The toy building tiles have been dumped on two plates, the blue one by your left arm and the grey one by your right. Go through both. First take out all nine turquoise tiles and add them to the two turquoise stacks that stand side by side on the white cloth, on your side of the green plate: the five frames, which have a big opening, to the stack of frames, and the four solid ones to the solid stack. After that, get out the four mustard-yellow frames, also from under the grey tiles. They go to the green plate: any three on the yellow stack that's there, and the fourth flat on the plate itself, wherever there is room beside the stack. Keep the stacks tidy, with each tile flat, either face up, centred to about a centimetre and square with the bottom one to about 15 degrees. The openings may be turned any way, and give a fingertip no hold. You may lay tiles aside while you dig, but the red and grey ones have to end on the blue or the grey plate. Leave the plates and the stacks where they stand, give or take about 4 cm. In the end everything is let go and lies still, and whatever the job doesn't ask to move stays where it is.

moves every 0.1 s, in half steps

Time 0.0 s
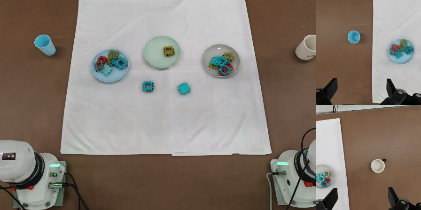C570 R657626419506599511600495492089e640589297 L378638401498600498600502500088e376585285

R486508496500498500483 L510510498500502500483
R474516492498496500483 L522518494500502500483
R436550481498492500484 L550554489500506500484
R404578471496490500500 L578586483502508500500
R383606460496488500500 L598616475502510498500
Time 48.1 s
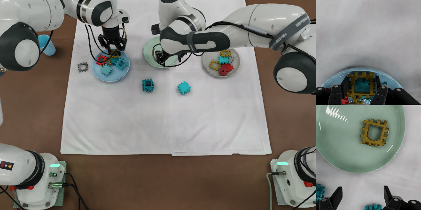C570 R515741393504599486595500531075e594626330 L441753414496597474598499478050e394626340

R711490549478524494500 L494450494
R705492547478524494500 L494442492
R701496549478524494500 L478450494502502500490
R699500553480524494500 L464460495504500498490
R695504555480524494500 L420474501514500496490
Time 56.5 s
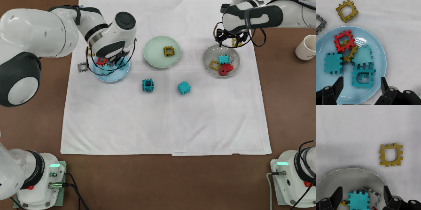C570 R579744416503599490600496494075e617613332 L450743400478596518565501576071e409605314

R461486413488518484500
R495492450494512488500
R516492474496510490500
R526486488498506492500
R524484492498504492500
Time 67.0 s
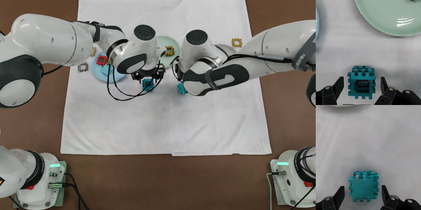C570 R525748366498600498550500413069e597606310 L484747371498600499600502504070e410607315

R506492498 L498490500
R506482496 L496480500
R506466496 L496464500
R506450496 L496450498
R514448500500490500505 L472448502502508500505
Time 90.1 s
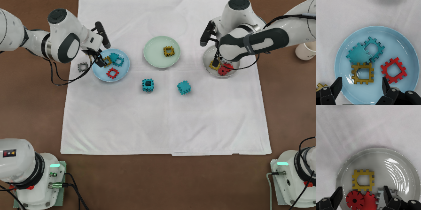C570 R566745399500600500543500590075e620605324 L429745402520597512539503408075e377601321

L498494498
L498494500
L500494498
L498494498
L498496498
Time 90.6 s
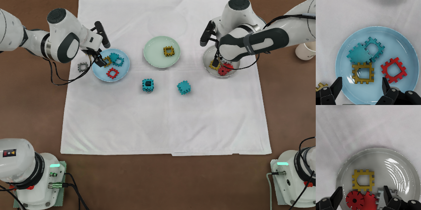C570 R566745399500600500543500590075e620605324 L429745402520597512539503408075e377601321

hold
hold
hold
hold
hold
L506524506496500502490
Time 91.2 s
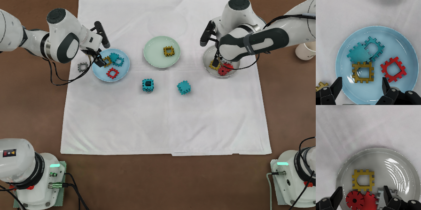C570 R566745399500600500543500590075e620605324 L429744402520597512539504408074e377601321

L510544512492500502490
L514556514492500502491
L518564518494500502500
L518562522
L514554522
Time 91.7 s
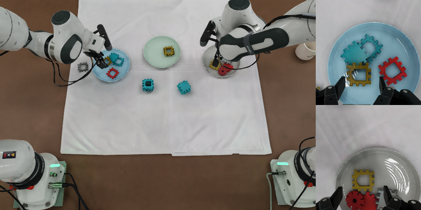C570 R566745399500600500543500590075e620605324 L430750401519598508538500408065e378603324

L512544524
L508536524
L506528524
L506524522
L506522520
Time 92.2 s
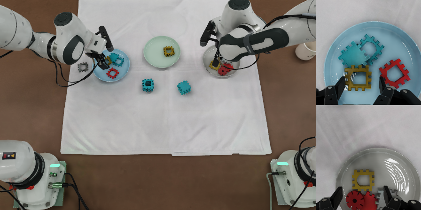C570 R566745399500600500543500590075e620605324 L431753401520598507538499408065e379605326

L504520520
L504520520
L504520520
L504518518502500502465
L504514512502500500465
L504504506500500500467
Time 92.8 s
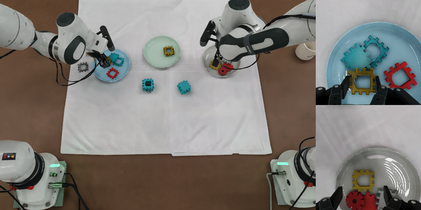C570 R566745399500600500543500590075e620605324 L431755403519598509539501408050e379607328

L502494502500500500480
L500482498500500500480
L500466496500502500480
L498452494
L498440492
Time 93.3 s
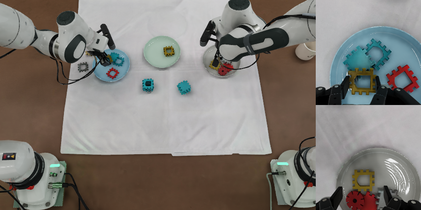C570 R566745399500600500543500590075e620605324 L432753405519598510539502408050e379607328

L482434470496500504490
L469434452494500508490
L437446405490500516490
L414458361488500522490
L394480327486500526490
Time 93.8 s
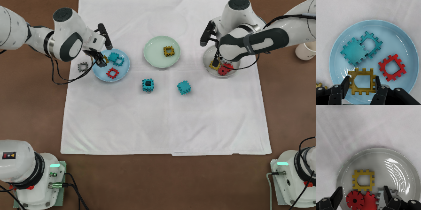C570 R566745399500600500543500590075e620605324 L427748398514599506538500407050e379601321

L383496312486498530490
L392508340490500526490
L410516373492500522490
L443520419496500514490
L467526454500500508490
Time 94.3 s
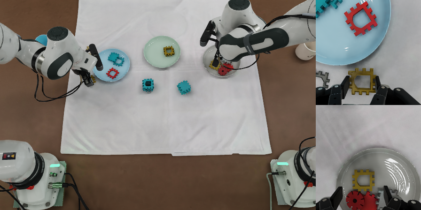C570 R566745399500600500543500590075e620605324 L413753375501600499538499408050e379595313

L482520474
L490518482
L492510484
L494504486
L492498486
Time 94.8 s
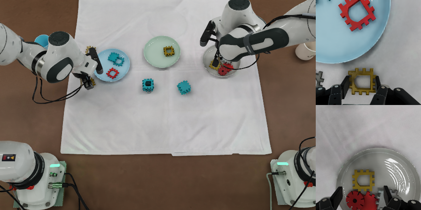C570 R566745399500600500543500590075e620605324 L412756374501600500538500408050e380597314

L492496488
L492496488500500502519
L492498488500500502519
L494494488500500502519
L494490490500500502511
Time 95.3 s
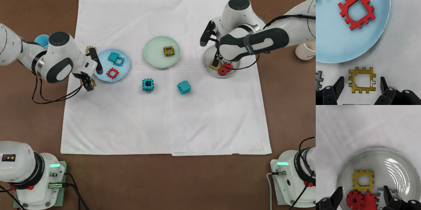C570 R566745399500600500543500590075e620605324 L412756374500600500538500408069e380596314

L494468490
L494448490
L504438504500492500506
L514434514498484498506
L537432551494466494505
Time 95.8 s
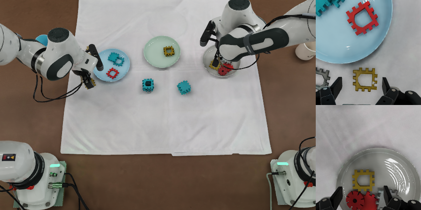C570 R566745399500600500543500590075e620605324 L414750377501600501542501409075e380595311

L563436585492450490500
L584448611490438486500
L600462623488432484500
L610488626484430482500
L616508626480430480500
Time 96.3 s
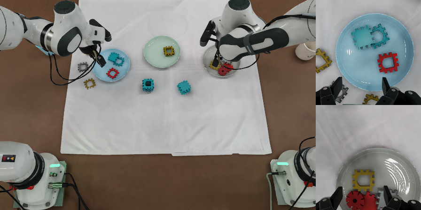C570 R566745399500600500543500590075e620605324 L427740397506600501574496432074e382598316

L597526603480442482500
L577534581482456486500
L549528547486474488500
L532516520490484492500
L520500502492492492500
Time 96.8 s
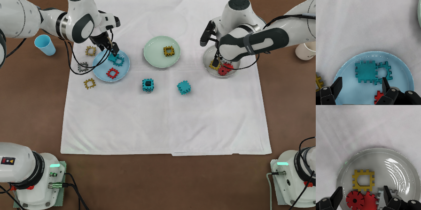C570 R566745399500600500543500590075e620605324 L436746410511599498586489450074e385608328

L514490494494494494500
L512484492494496494500
L512484492494496494500
L508486492494498496500
L506488494
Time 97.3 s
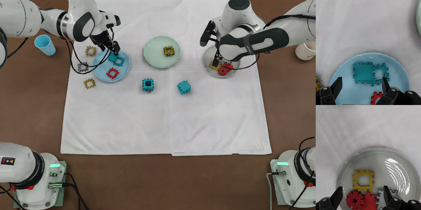C570 R566745399500600500543500590075e620605324 L438745410513599496588486454074e385608329

L502492494
L500494496
L498498496
L496500498
L496502498
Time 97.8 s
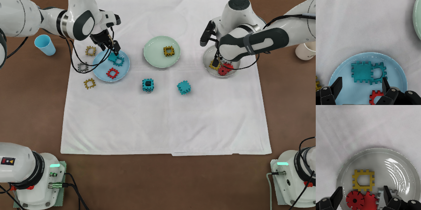C570 R566745399500600500543500590075e620605324 L438744410514599495587486453074e385608328

L496502498
L496502498
L496502498
L496502498
L496502498
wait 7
L504520500498500496490
L504542500496498494490
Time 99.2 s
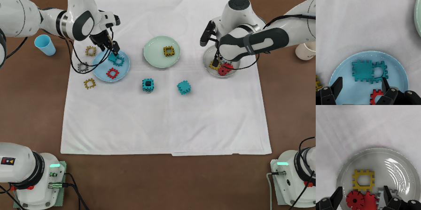C570 R566745399500600500543500590075e620605324 L437745409514599494587485453069e385608328

L508554500496498494491
L512562502
L516558506
L518550506
L516538510
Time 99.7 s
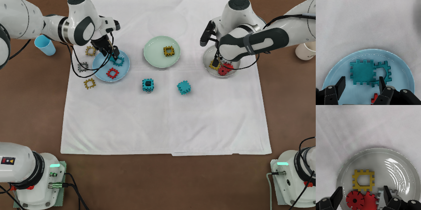C570 R566745399500600500543500590075e620605324 L437752408515599493587483454064e385611331

L516530512
L514522514
L514518514
L514516514
L514516514
L514516512
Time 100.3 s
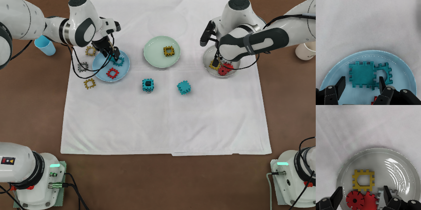C570 R566745399500600500543500590075e620605324 L438754408516598493587483454064e385612332

L512512510
L508508508500502500465
L502500506500502500465
L498494502500500502467
L496492494498500502480
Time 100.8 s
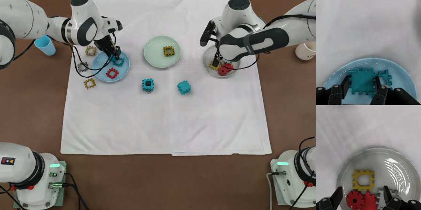C570 R566745399500600500543500590075e620605324 L440755410517598494587482454050e386614334

L496480492498500502480
L494464494498500502480
L494450492
L494438490
L510434476498504504490
L527436462500506504490
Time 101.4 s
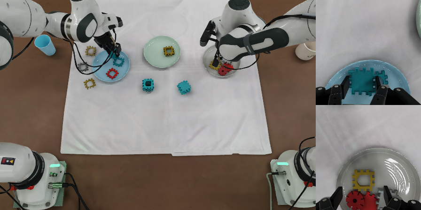C570 R566745399500600500543500590075e620605324 L441750411517598494586482452050e386612332

L573434435502514506490
L611434410504522508490
L636438390506526512490
L642442382506528514490
L636448386508528516490
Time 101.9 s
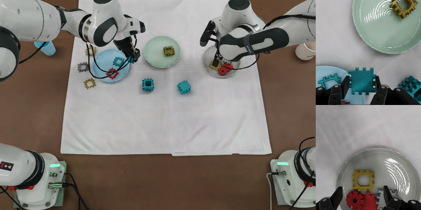C570 R566745399500600500543500590075e620605324 L468741397515599494577484438050e395609326

L630454394508526516490
L625460404510526518490
L627464412510526516490
L633472416510526516490
L639482420510526516490
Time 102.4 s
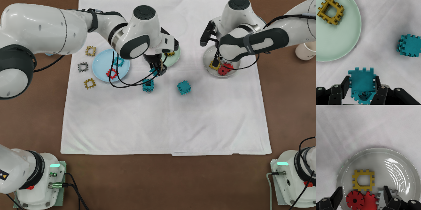C570 R566745399500600500543500590075e620605324 L497734377508600496563492423050e408609319

L643496424508526516490
L649506428508526514490
L621516448506520512490
L590520467506514510490
L546516495504504508490
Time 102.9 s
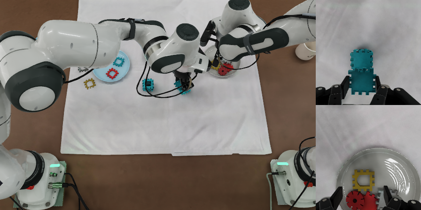C570 R566745399500600500543500590075e620605324 L522736361502600497548497413050e422617317

L512508516504498506490
L492498524506496506490
L484490524506496506490
L484488518506496506490
L484488514506496506490
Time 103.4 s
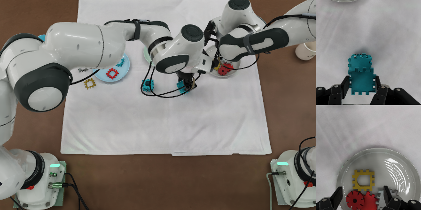C570 R566745399500600500543500590075e620605324 L524737363501600498548498412050e424621318

L488490510504496504490
L490492504
L494494500
L496494496
L496494494
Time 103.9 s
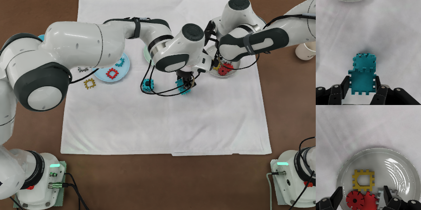C570 R566745399500600500543500590075e620605324 L523737364500600499550500413050e424621318

L498496494
L496498496
L496500498
L496502498
L496502498
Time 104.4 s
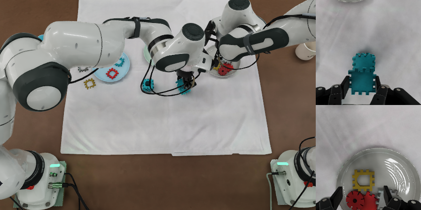C570 R566745399500600500543500590075e620605324 L523736364500600499550500413050e423620318

L496502498
hold
hold
hold
hold
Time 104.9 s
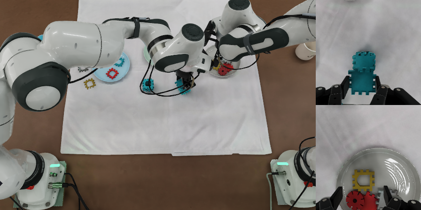C570 R566745399500600500543500590075e620605324 L522736364499600499550500413050e423620318

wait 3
L518516508504498498490
L532532516506498498490
L530546516506498498490
L528558512
L524558512
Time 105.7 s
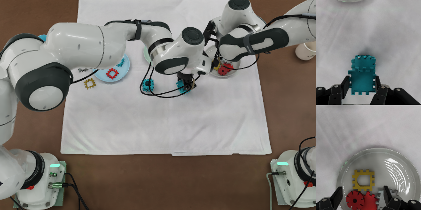C570 R566745399500600500543500590075e620605324 L524740364501600501550501413050e424621319

L520552512
L520536514
L520522514
L520512514
L518508514
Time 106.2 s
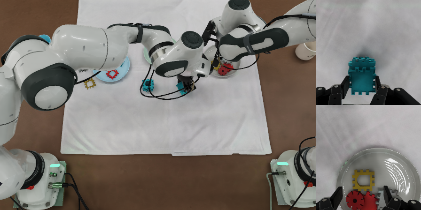C570 R566745399500600500543500590075e620605324 L524744364501600501550500413050e425624320

L518510514
L516512512
L512510508
L506508504
L500506502498500502520
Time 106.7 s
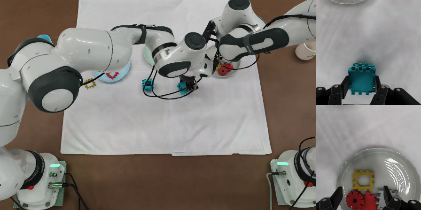C570 R566745399500600500543500590075e620605324 L527746365501600502550502414050e428627320

L494504502498500502520
L494498500500500500520
L494494498500500500512
L494482498
L494472498
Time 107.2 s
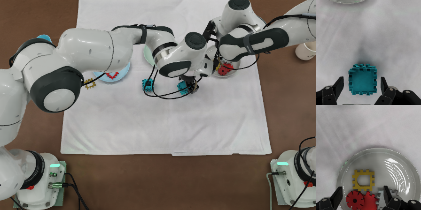C570 R566745399500600500543500590075e620605324 L527746366501600502551502414070e428627320

L494456496
L492444494
L470444500498496502505
L448448507498492502505
L394458531496478500505
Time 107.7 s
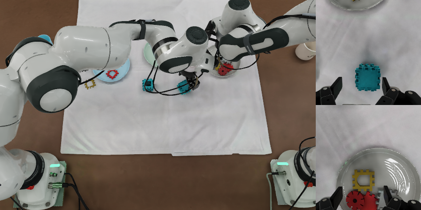C570 R566745399500600500543500590075e620605324 L526740369500600504553503415075e426625320

L341468550494466500500
L301478563492458498500
L283484565492454496500
L279490559492452496500
L285494549492450496500
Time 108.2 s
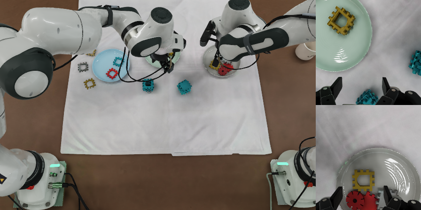C570 R566745399500600500543500590075e620605324 L494740388498600503572504431075e412615323

L293500545492450496500
L301504543492450494500
L305512545494450494500
L307518547494450494500
L346520532496458494500
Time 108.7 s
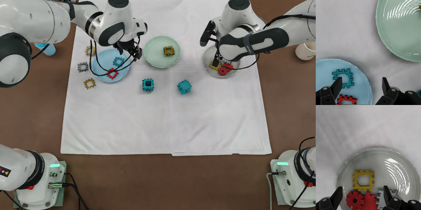C570 R566745399500600500543500590075e620605324 L457744404497600501589503455075e400610325

L384518516496468494500
L440506491496480492500
L478498478496488492500
L498494470498492492500
L502492470498494494500
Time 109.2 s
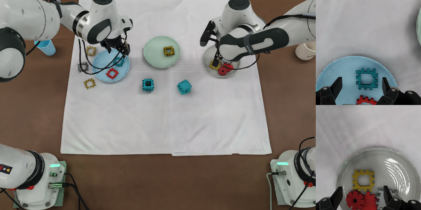C570 R566745399500600500543500590075e620605324 L446746408497600500593503464075e395610327

L502492470498494494500
L498490472498494494500
L494490474498496494500
L490490478
L490492484
